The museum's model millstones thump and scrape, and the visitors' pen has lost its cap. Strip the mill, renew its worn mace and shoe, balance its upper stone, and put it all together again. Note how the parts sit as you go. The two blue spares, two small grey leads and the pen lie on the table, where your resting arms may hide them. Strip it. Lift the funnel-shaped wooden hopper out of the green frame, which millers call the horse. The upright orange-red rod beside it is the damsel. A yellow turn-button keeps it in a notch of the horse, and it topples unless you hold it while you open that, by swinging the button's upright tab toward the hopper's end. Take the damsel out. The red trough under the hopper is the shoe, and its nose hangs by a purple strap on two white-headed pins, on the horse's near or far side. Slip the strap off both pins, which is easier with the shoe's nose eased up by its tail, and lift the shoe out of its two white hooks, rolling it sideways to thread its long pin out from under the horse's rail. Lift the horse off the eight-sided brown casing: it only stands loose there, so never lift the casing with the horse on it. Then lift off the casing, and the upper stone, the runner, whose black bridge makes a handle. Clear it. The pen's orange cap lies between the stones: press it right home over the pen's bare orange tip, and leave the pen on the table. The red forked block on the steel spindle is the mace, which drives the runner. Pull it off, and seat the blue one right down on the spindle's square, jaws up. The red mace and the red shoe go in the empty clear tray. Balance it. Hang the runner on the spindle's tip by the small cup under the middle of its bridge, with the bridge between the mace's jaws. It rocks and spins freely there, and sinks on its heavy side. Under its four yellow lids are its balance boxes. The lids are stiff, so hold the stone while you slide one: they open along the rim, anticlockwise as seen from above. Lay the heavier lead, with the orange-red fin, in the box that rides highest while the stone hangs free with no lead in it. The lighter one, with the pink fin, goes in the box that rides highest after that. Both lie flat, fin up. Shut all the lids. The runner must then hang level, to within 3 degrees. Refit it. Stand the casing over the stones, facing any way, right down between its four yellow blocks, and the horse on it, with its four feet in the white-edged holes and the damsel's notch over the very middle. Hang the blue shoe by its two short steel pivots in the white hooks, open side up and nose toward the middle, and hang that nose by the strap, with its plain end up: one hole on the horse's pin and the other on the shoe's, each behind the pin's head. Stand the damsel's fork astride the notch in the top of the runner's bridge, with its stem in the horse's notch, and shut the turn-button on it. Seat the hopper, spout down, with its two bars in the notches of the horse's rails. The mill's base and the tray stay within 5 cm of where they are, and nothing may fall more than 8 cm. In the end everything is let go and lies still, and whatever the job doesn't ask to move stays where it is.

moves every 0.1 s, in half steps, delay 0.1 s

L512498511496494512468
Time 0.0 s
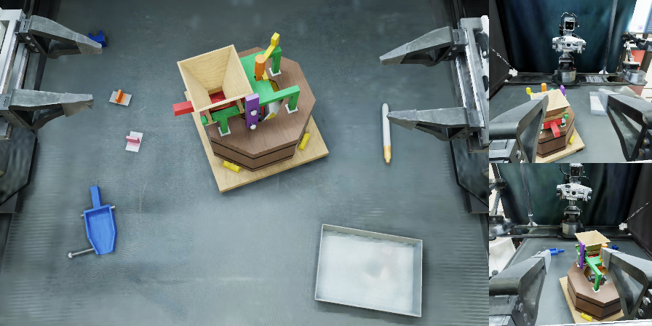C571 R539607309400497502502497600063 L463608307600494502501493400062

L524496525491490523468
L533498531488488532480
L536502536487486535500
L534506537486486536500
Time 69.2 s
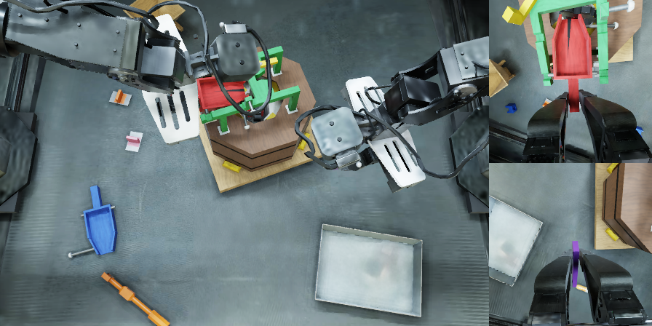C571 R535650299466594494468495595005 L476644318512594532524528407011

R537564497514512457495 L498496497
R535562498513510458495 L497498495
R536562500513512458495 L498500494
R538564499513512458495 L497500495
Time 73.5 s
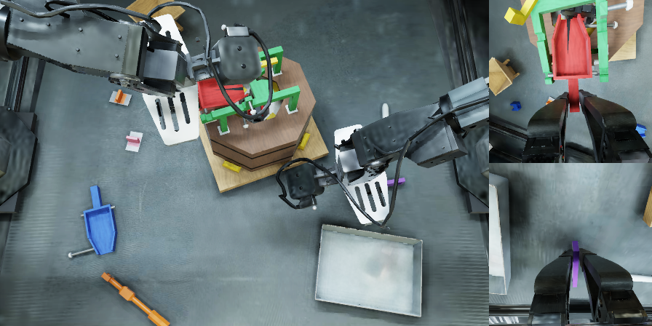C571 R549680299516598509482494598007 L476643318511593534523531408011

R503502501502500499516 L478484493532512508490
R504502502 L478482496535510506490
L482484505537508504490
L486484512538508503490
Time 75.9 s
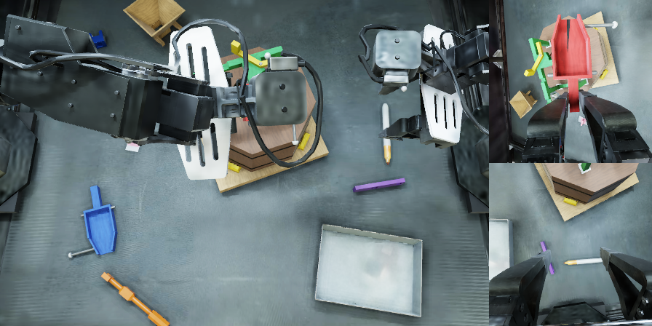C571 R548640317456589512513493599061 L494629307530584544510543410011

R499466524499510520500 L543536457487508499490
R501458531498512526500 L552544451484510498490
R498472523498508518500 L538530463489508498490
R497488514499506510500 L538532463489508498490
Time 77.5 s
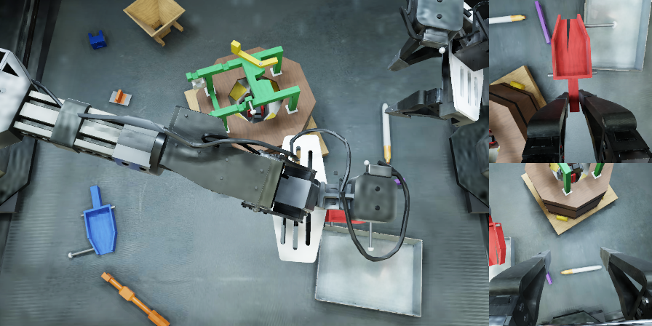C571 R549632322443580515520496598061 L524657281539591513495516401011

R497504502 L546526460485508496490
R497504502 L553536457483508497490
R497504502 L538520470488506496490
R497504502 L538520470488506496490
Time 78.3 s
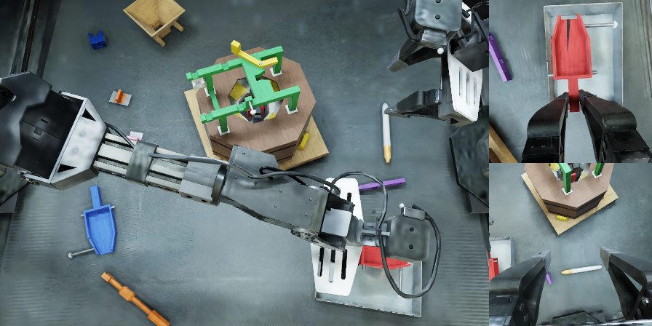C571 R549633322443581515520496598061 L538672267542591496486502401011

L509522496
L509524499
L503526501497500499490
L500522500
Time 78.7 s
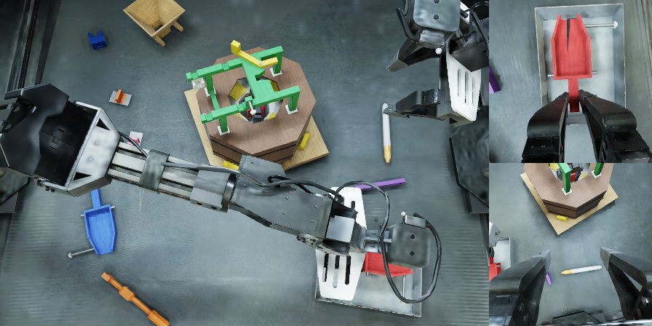C571 R548633322443581515520496598061 L541677266543590494485501401011

L498514501
L500510500
L500508500
L498510501
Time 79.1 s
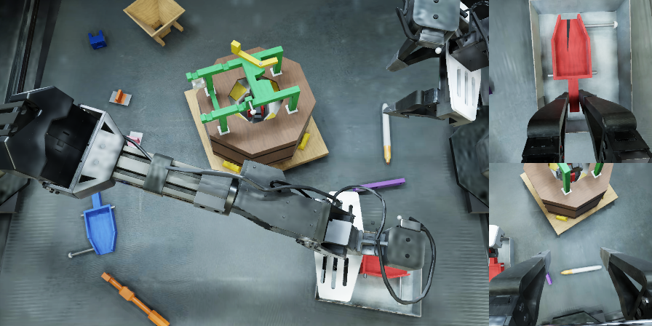C571 R548633322443581515520496598061 L541682265543590494485500401011

L499508503
L499504503
hold
hold
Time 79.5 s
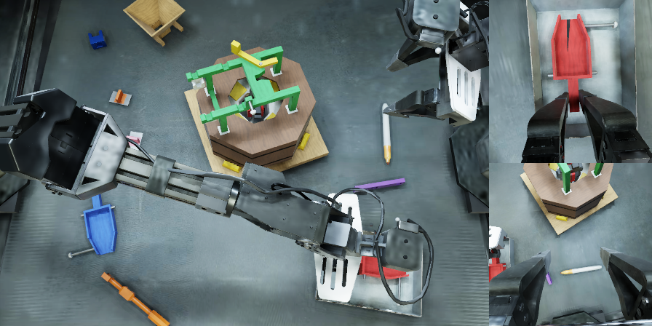C571 R548633322443581515520496598061 L541684265544590494485500401011

L497500502
L495500503
L496498505
L498498504
L497498502
L497496502
L498498504
L497496502
L497498502
L497498502
L496496505
L497498502
L496498501
L498496504
L497496502
L497496502
L497498502
L497498502
L497498502
L497498502
L497496502
L497498502
hold
L497496502498500501520
L498496504500500500520
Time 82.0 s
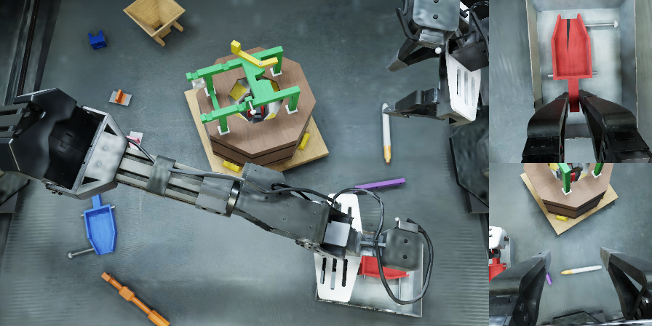C571 R548633322443581515520496598061 L541684265543590493485500401013

L501492502500500500515
L504488499
L506488501
L508486497
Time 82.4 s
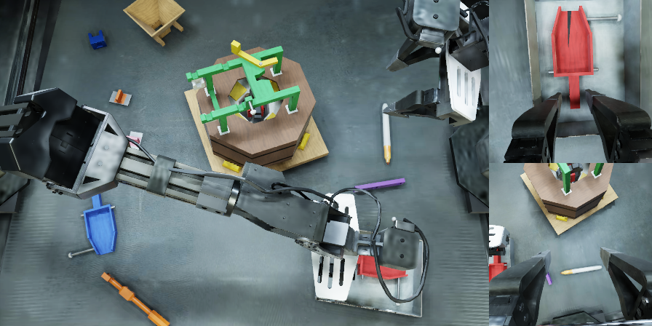C571 R548633322443581515520496598061 L540685266541591493485500401029

L509486499
L503452501498500494500
L498416501497500492500
L487392509497498492500
L481376515497496492500
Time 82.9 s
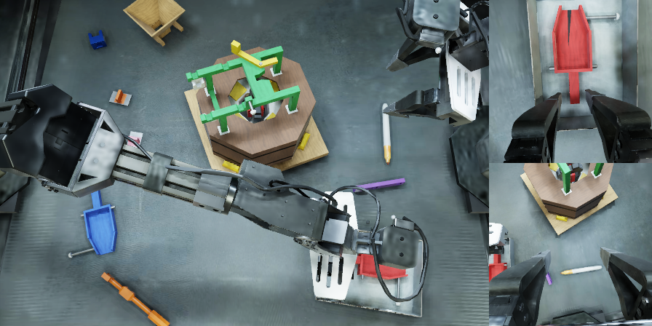C571 R548633322443581515520496598061 L538682266541591493485499401029

L464380533500490493500
L451384549500484493500
L442386558500482493500
L441386563500480493500
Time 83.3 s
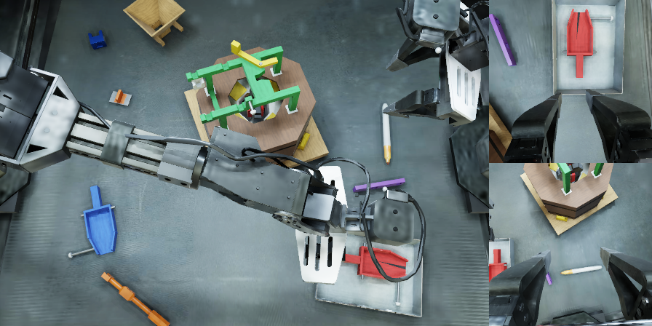C571 R548633322443581515520496598061 L531666272542591496491500400029

L439392564500480493500
L438394563503482493500
L438396565501480494500
L435398565501480494500
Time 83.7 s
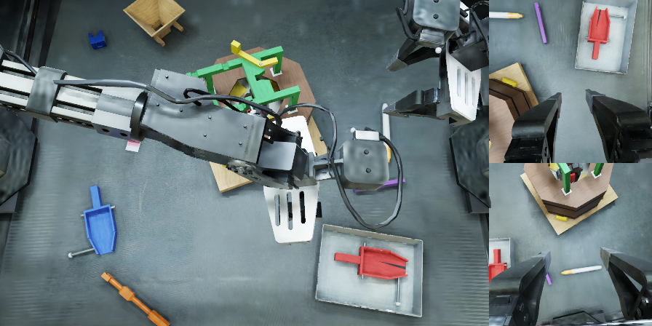C571 R548633322443581515520496598061 L521650283543590502503500400029

L435400568501480494500
L434402563502482496500
L432410564502480496500
L428420572502478496500
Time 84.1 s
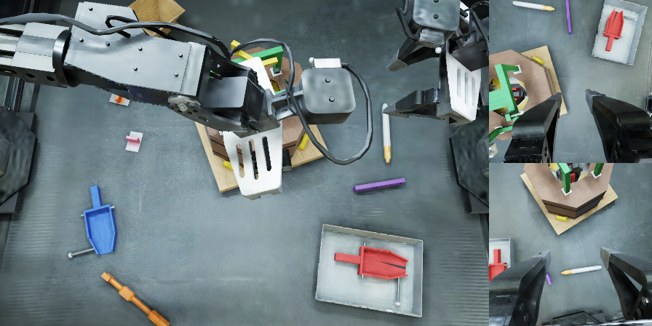C571 R548633322443581515520496598061 L510634294544589507515501401029

L432462567502480496500
L440500562502482496500
L451524549502484496500
L472516530502490496500
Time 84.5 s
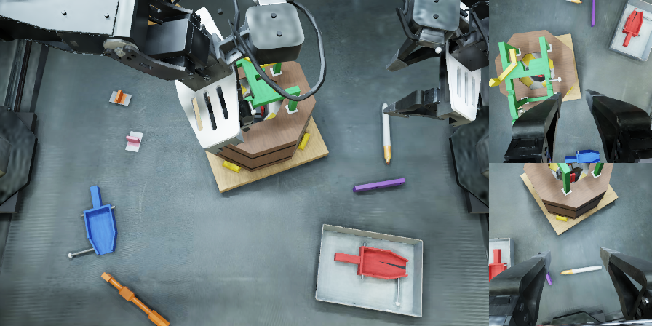C571 R548633322443581515520496598061 L499629305544589513526501404029

L483522518501494497500
L486526514
L487530516502496499500
L491524516502494499500
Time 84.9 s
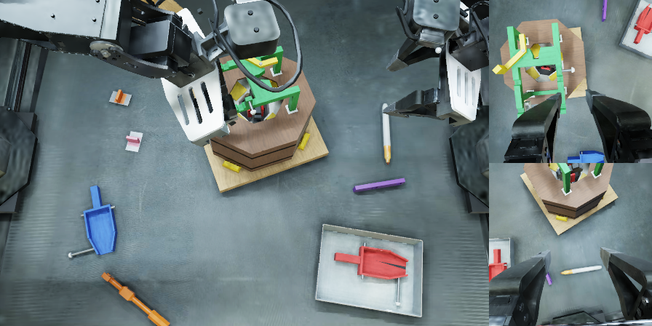C571 R548633322443581515520496598061 L495633308544589515530501405029

L492520513
L493516512
L495512511
L497510509501498497500
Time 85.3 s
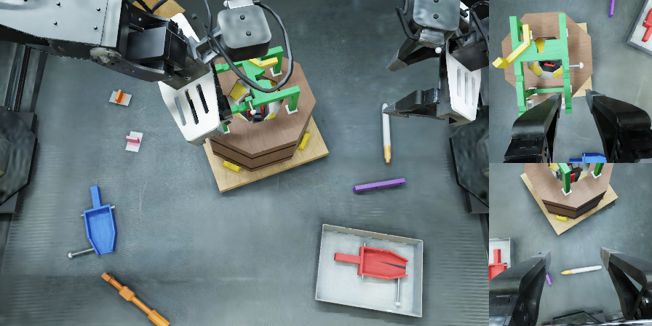C571 R548633322443581515520496598061 L493637310543589516532502405029

L496514508
L497512509502496499500
L497506507
L501504504
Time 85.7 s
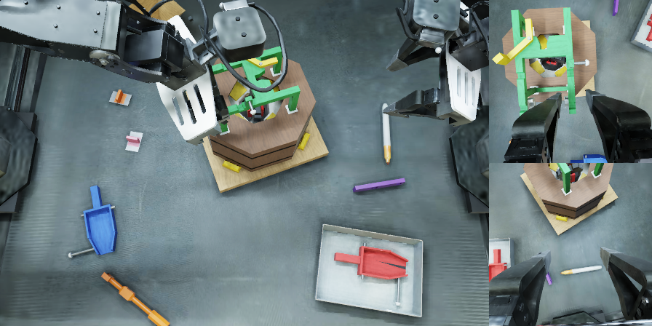C571 R548633322443581515520496598061 L492640311543589517533502406029

hold
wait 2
L513522506
L523542509501500497500
L524554511
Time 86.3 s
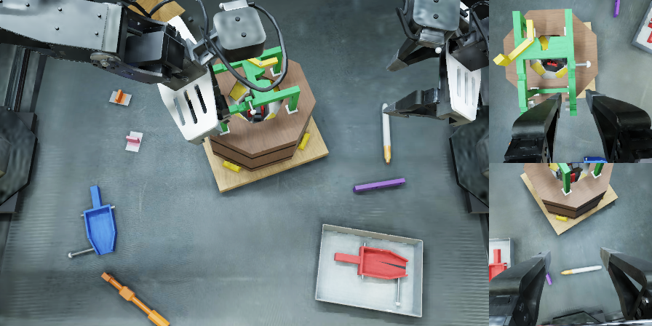C571 R548633322443581515520496598061 L493641312544588517534502406029

L521550510
L513534506
L505520504
L501510502501500502471
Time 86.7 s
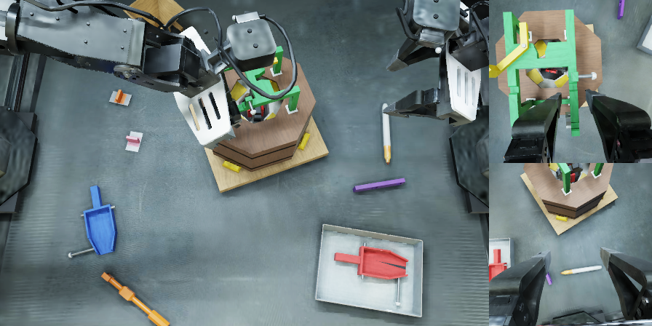C571 R548633322443581515520496598061 L496647313545588517534501406029

L501510502501500502471
L501510502501500502484
L501510502501500502491
L500510500500500500491
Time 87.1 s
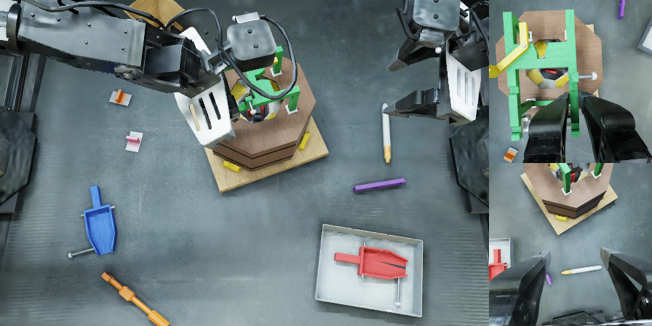C571 R548633322443581515520496598061 L496647313545587518534502406010

L500510500501500502491
L500510500
L500510500
L501510502
L500508500
L500512500
L502508499
L503482491500502500491
L504454481500504500491
L508440476
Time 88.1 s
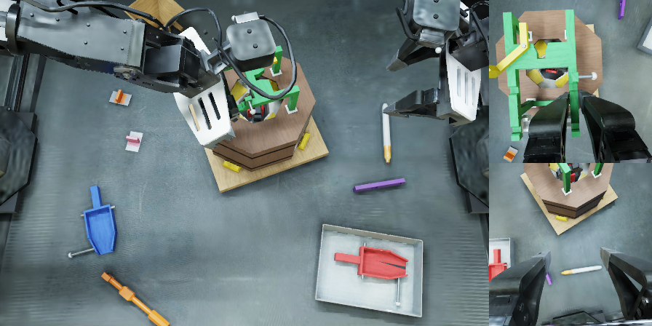C571 R548633322443581515520496598061 L496646313545588518534502406009

R478506493501490494500 L510452450499510496491
R459510489501484490500 L508474425501514497491
R444512484501480487500 L507488406501516497491
R455506487500484493500 L508490425501512497491
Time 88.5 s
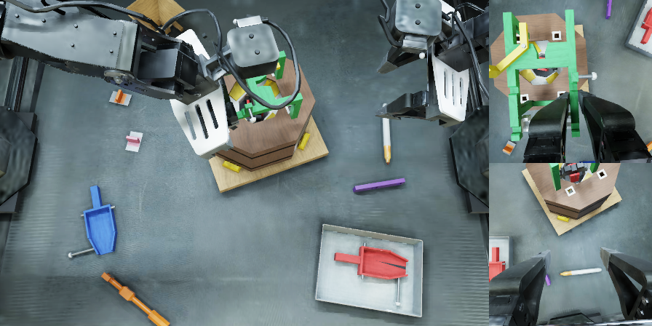C571 R544635322446583513515495599061 L496641306545588516530502405009

R456508484500484493500 L507492428501512497491
R450512483502482492500 L508494425501512497491
R445516482501478487500 L507496413500514500491
R458510484500484493500 L507498428500514500491
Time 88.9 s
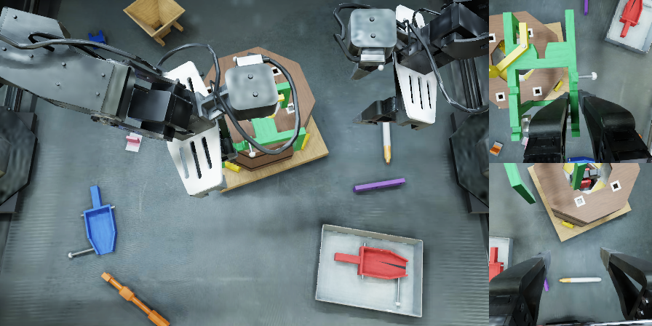C571 R536638320452587508505493600061 L496640293547588513524501403009

R458508484500484493500 L506504429500512500491
R453510483499482491500 L507506428501512497491
R446514481499478488500 L507510413501514497491
R458506484500484493500 L507506428501514497491
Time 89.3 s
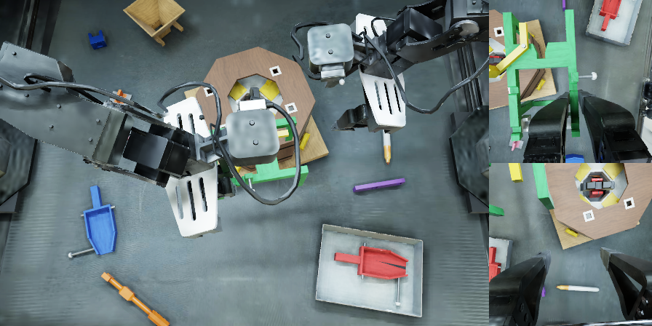C571 R528642319457590504494493600061 L496641282547588510518501402010

R460506483500486493500 L505524439502512499491
R453508481502482492500 L504542445502510499491
R446510481501480490500 L502560438501510502491
R460504483500484493500 L497550449501510502491
